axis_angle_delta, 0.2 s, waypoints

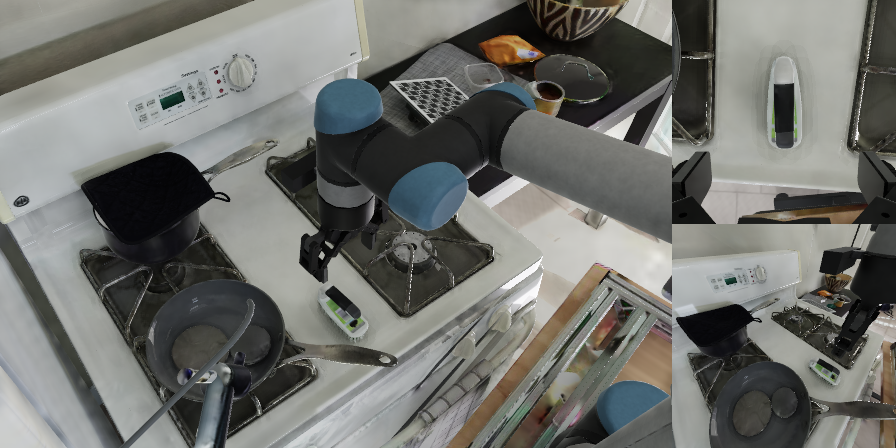R 413 168 174, 0 -1 -100, 8 -100 1, 85. Camera -31 521 921, 52 -39 -76, -60 -80 1

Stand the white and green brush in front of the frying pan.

done
